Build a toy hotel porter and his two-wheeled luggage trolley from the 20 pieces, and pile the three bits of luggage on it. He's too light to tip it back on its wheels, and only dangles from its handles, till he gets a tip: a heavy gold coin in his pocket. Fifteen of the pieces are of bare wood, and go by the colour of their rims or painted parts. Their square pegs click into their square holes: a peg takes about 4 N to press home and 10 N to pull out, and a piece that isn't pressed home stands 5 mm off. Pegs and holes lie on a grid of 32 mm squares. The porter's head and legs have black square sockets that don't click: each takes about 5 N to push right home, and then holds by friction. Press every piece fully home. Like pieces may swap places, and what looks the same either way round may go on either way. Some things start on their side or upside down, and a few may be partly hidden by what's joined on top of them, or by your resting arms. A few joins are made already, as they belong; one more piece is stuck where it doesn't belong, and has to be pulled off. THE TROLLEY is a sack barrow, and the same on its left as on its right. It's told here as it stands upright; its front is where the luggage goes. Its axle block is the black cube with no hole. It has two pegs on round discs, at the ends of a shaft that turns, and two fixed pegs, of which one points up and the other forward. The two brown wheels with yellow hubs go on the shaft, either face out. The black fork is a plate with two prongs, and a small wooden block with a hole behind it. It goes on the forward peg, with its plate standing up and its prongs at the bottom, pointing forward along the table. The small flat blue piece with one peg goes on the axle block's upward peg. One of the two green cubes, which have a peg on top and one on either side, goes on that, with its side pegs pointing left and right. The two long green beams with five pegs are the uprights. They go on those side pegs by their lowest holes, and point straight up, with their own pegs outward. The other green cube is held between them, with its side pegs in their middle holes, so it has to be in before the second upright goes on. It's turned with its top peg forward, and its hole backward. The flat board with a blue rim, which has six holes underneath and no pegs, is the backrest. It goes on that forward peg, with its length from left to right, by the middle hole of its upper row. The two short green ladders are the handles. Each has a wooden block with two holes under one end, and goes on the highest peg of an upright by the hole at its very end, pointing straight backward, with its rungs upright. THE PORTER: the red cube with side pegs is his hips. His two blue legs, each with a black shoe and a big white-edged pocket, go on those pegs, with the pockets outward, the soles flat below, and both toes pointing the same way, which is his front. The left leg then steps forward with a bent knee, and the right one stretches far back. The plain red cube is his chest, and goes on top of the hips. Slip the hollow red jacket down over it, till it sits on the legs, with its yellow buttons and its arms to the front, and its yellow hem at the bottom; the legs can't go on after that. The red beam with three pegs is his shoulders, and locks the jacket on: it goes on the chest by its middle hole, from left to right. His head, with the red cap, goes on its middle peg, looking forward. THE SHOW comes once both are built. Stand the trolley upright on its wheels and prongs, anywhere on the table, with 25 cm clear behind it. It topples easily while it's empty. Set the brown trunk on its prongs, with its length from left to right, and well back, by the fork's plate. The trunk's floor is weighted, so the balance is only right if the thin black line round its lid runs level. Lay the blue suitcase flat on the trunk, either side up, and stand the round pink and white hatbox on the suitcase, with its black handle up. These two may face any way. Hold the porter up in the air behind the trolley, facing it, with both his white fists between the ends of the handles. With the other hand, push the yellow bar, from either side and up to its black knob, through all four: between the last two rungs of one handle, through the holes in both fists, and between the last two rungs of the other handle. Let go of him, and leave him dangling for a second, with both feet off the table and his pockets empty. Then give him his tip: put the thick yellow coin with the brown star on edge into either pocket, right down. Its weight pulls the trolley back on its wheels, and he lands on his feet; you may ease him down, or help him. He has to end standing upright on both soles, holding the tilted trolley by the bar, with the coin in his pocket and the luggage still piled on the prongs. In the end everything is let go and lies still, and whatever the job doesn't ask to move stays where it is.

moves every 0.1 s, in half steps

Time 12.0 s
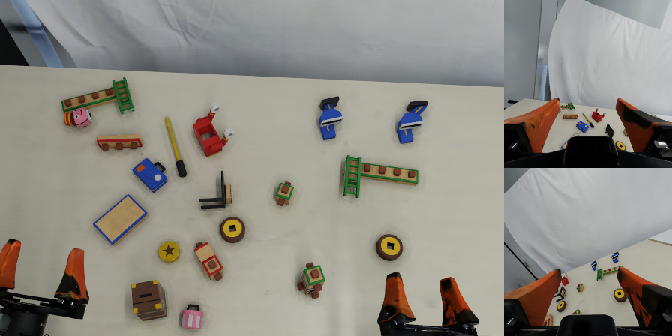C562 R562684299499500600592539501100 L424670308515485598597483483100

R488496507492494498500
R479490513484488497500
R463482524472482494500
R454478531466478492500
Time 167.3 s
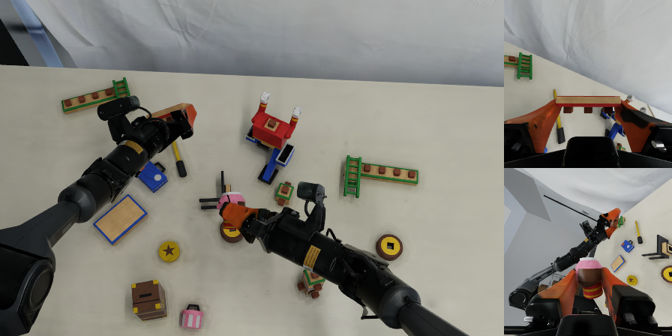C562 R490682326415514551534588532041 L460704388535546581585447493095

L563444451510516467490
L560450453508516470490
L559450447506518470490
L561450441506520468490
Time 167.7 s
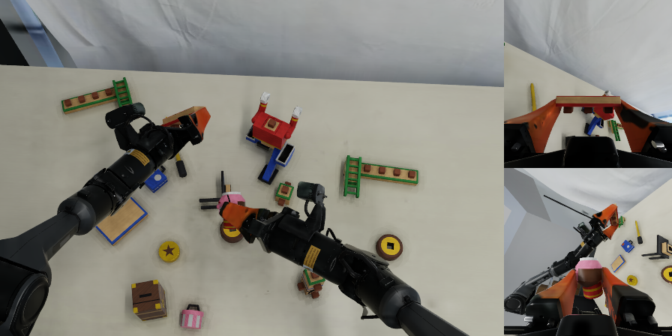C562 R490682326415514551534588532041 L469697381548536580574434485095

L555454443504518470490
L555452439502520470490
L554452433500522468490
L549456435500520472490
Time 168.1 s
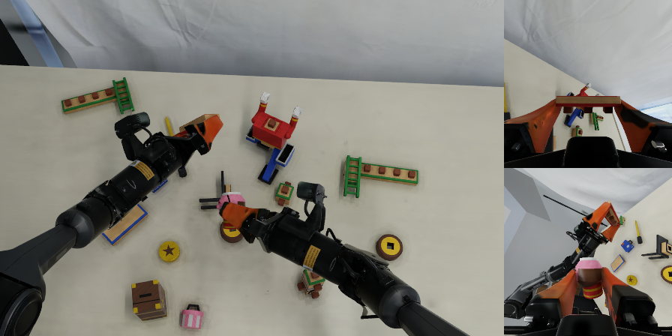C562 R490682326415514551534588532041 L477691372561526575560423478095

L548458431500522472490
L548456425498522470490
L542460432499522472490
L542460426497524472490
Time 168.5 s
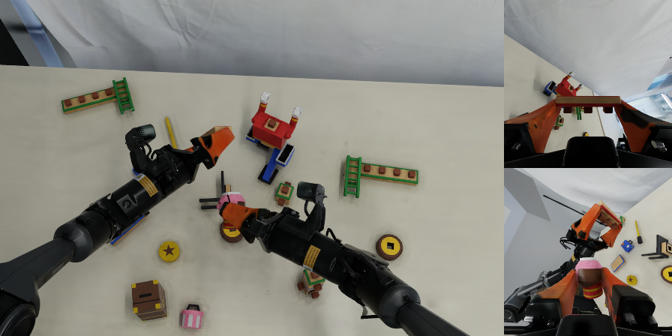C562 R490682326415514551534588532041 L484686363572517567545415474095

L540460422495526472490
L536464426495524476490
L530468430495520480490
L523474437495516484490
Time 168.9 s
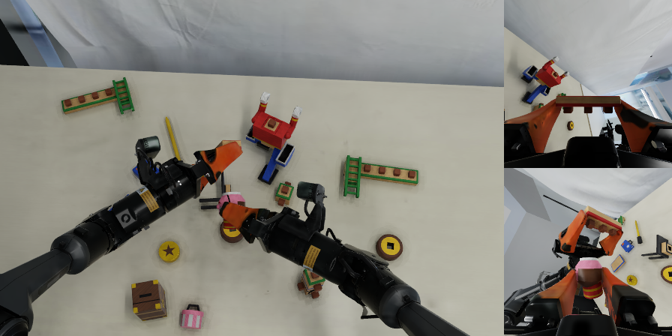C562 R490682326415514551534588532041 L489681353581510558531409473095

L517478443495514486490
L515482451497512488490
L512484459500508492490
L508488466500506494490
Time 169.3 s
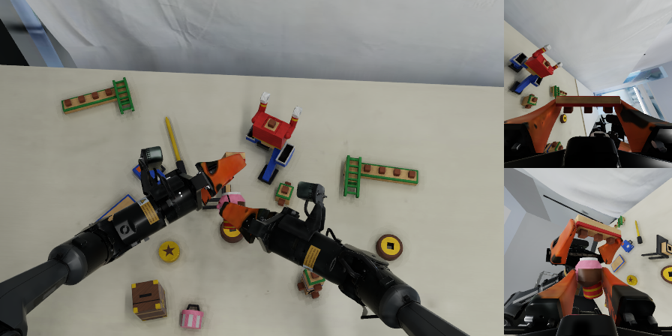C562 R490682326415514551534588532041 L491680346584507554525407473095

L506488470
L504490472
L503490474
L501490476
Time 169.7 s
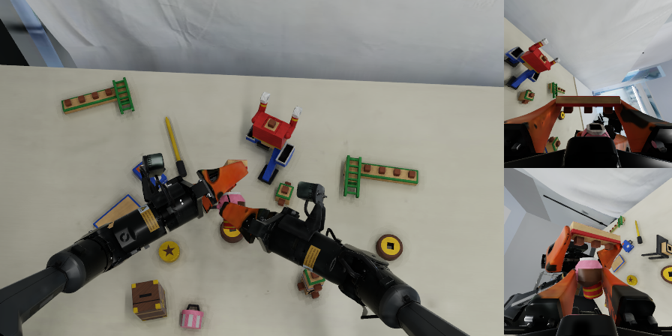C562 R490682326415514551534588532041 L492679343585506553523406473095

L501490476
L501492482
L499496488
L498498494
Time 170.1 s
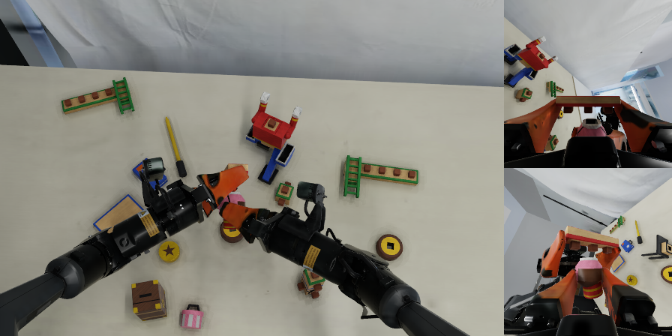C562 R490682326415514551534588532041 L492678341585505552522406473095

L498498494
L498498494
L498498494
L498498496
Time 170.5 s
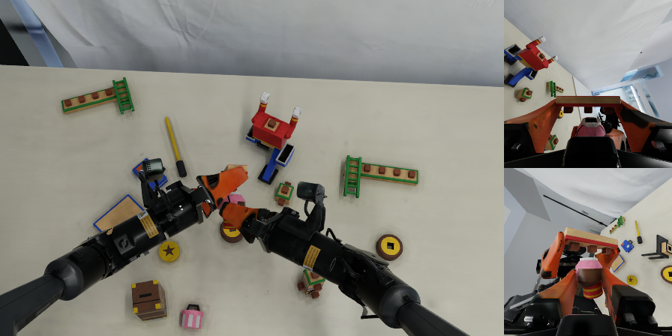C562 R490682326415514551534588532041 L492678340585505553522406473095

hold
hold
hold
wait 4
L498498496502496500490
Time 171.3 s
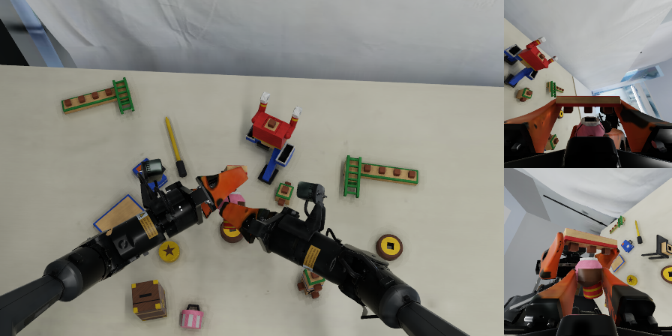C562 R490682326415514551534588532041 L492678340585505553523407473095

L495496490502492498490
L495496490502492498490
L498498492
L498498496
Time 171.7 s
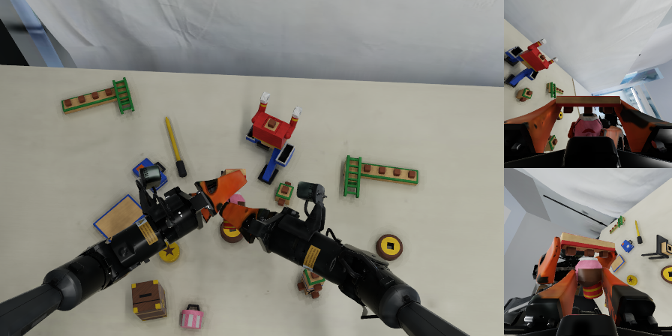C562 R490682326415514551534588532041 L492677338583504556523407472095

hold
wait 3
L502500500
L502500498
L502502498
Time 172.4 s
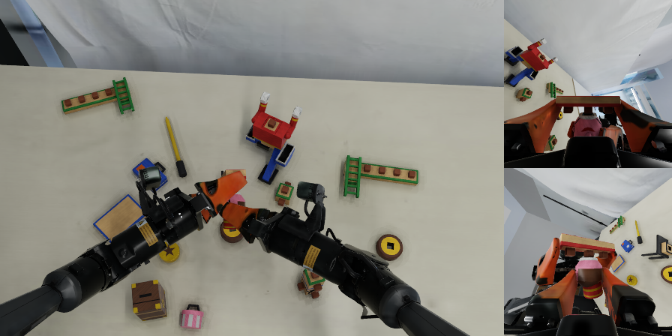C562 R490682326415514551534588532041 L492677338583504556523407472095

L500502496
L500502496
L500500494
L502500492
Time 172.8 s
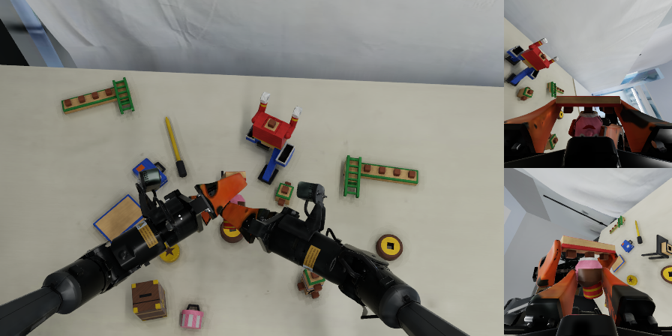C562 R490682326415514551534588532041 L492678337583504556523407473095

L502500492
L502500494
L502498496
hold
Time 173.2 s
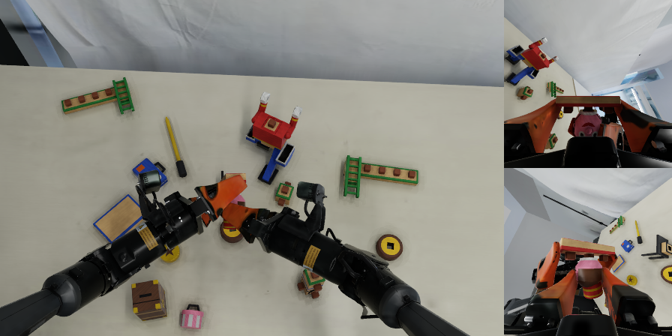C562 R490682326415514551534588532041 L492678337582504556523407473095

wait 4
L500502496
L502502494502498500490
R502492506500504502490 L505506486502500502490
R503486512500506504490 L509512479502504504490
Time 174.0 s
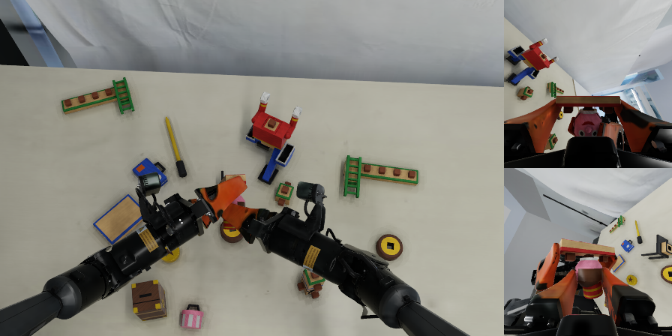C562 R490682326415514551534588532041 L491678336582503558523407473095

R509478524502510508490 L516520465500510506490
R516472533503514510490 L522526455498516508490
R516470533502514508490 L522526457498516508490
R516472529502512508490 L520524463498514508490
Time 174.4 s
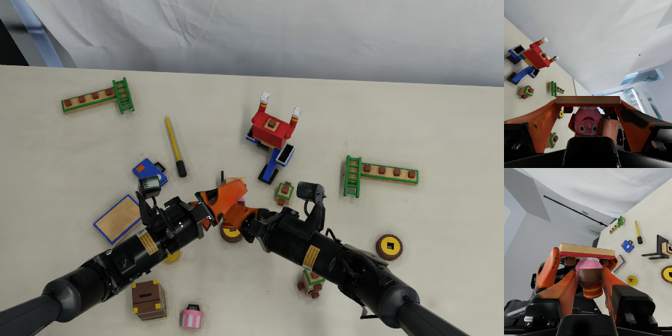C562 R490682326415514551534588532041 L491678335582504557524407472095

R516472529502512508490 L520522463498514506490
R516472529502512508490 L520524463498514506490
R516472529502512508490 L520524463498514508490
R511478521502508506490 L514518471498510506490
R509484516502506504490 L511514479498508504490
R507488514500506504490 L509510483500506502490
R505490510500504504490 L507508488
R502492508 L506506492500504502490
R502496504500502502490 L502504496500502500490
R500498500500500500490 L500502500
R500502496 L500498502500500498490
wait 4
L500500500500500498514
L500500500500500498506
L498500500500500500505
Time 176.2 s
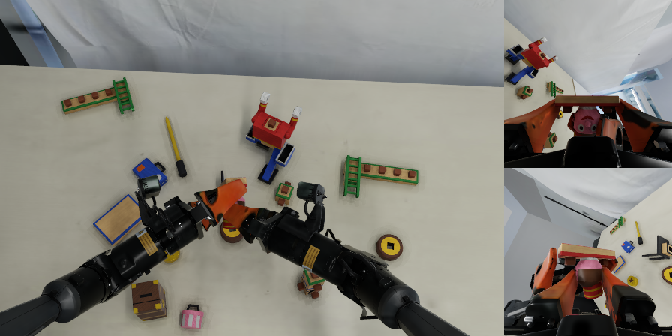C562 R490682326416513552534588532042 L492678335582503557523407472099

L496502500
L490504495
L483504491
L485500491
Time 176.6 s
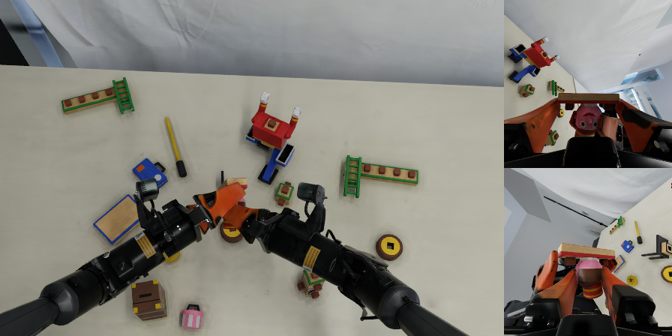C562 R490682326416513552534589532042 L491679334582504557523407473099

L485496491
L483494491
L483496489
L483496489
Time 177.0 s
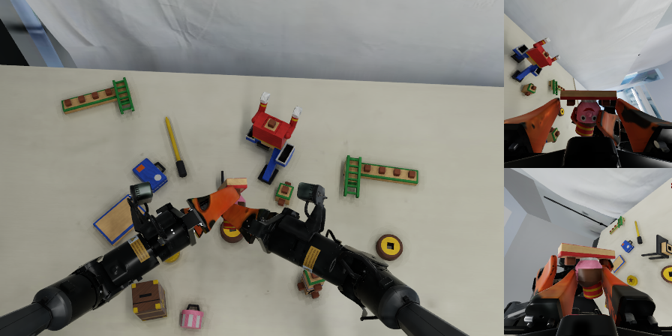C562 R490682326416513552534589532042 L488679332582504557523407473099

L485496491
L490496495
L494496498
L496496498
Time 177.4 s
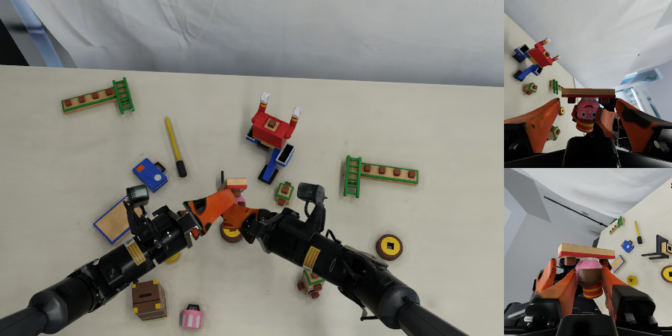C562 R490682326416513552534589532042 L487679331582504557523407473099

L496496500
L496496500
L498496500
hold
hold
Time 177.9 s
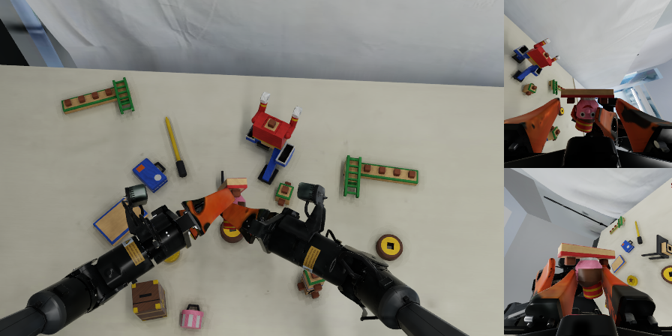C562 R490682326416513552534589532042 L487678331582503557523407472099

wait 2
R502500508508500492490 L492502494
R507500516515502485490 L485502489
R509502524527502475490 L477502483
R512500533534504470490 L473502479
